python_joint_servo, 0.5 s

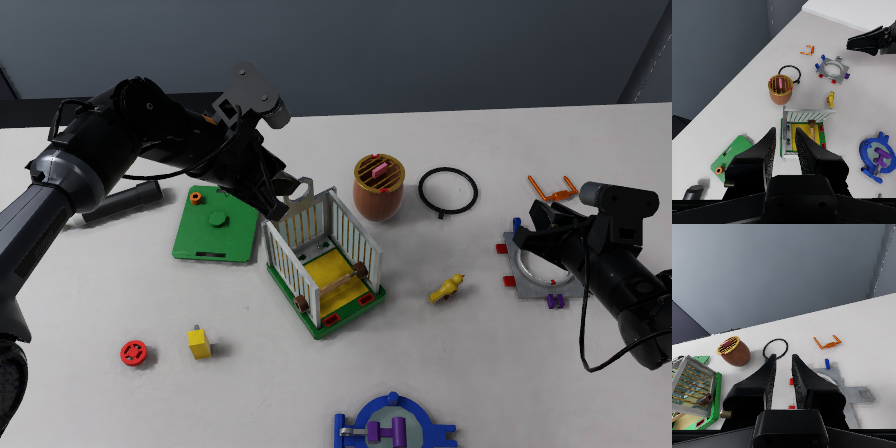R joints 3 99 -31 -19 -43 30, 415 -278 135, 92 16 -35, 4 -95 -32, 20. L joints -27 115 -99 -34 53 56, 447 52 191, 33 -57 -75, -87 -50 0, 25. Camera -8 16 719, 59 -4 -81, -6 -100 0
right.servo_j([0.048, 1.721, -0.543, -0.335, -0.749, 0.524])
right.gripper.move(0.020)
left.servo_j([-0.473, 2.004, -1.725, -0.585, 0.919, 0.969])
left.gripper.move(0.025)

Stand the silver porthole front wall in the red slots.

right.servo_j([-0.231, 1.903, -0.721, -1.032, -0.904, 0.550])
right.gripper.move(0.021)
